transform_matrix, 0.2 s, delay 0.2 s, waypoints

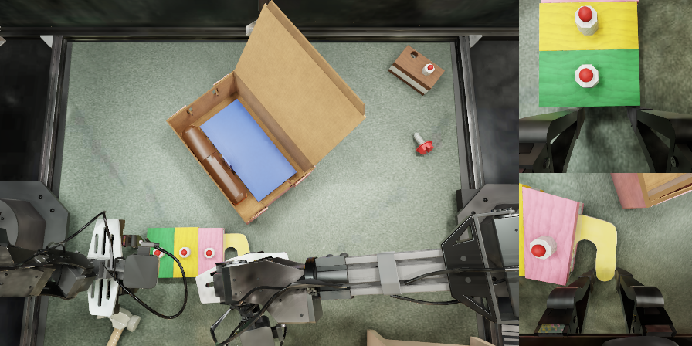R -58 28 24, -1 -2 -100, 27 -96 2, 25. L -45 222 23, 0 -37 -93, -100 -1 0, 42. Camera -1 2 712, 18 1 -98, 1 -100 0
right matrix: 0.963 0.269 -0.008 -0.058 0.269 -0.963 -0.019 0.028 -0.013 0.016 -1.000 0.024; gripper: 0.025
left matrix: 0.004 -1.000 0.005 -0.045 -0.930 -0.005 -0.368 0.222 0.369 -0.003 -0.930 0.023; gripper: 0.042

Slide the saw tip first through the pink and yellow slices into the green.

right matrix: 0.962 0.271 -0.011 -0.055 0.271 -0.962 0.017 0.041 -0.006 -0.019 -1.000 0.027; gripper: 0.000
left matrix: -0.003 -1.000 0.002 -0.046 -0.927 0.002 -0.374 0.220 0.374 -0.003 -0.927 0.024; gripper: 0.041
